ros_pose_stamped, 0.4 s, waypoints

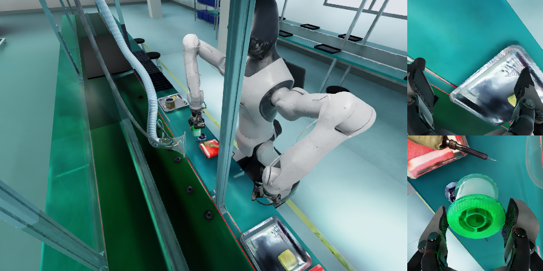R 273 -209 129, 6 14 -99, 92 -39 0, 71. L 218 420 136, -13 -12 -98, -70 71 0, 99. Camera 693 667 985, -35 -64 -69, -88 48 0
right_pose: {position: {x: 0.2734, y: -0.2089, z: 0.1293}, orientation: {x: -0.830, y: -0.553, z: -0.062, w: 0.040}}
right_gripper: {position: 0.0709}
left_pose: {position: {x: 0.2180, y: 0.4202, z: 0.1363}, orientation: {x: 0.379, y: -0.921, z: 0.032, w: 0.081}}
left_gripper: {position: 0.0994}

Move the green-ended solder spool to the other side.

right_pose: {position: {x: 0.2752, y: -0.3190, z: 0.1164}, orientation: {x: -0.941, y: -0.331, z: -0.068, w: 0.026}}
right_gripper: {position: 0.0499}
left_pose: {position: {x: 0.2180, y: 0.4202, z: 0.1363}, orientation: {x: 0.378, y: -0.922, z: 0.032, w: 0.081}}
left_gripper: {position: 0.1002}
